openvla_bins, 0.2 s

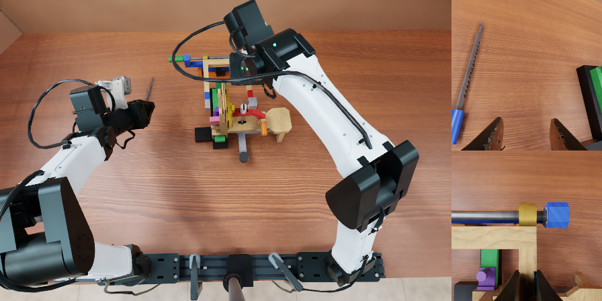R 54 -191 676, -6 -19 98, 100 -5 5, 12. L -218 -119 762, 37 -45 81, 89 -6 -44, 35. Camera 787, 0 -31 -95

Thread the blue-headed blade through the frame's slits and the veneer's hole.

127 128 128 128 128 128 0 124 133 133 135 116 137 97
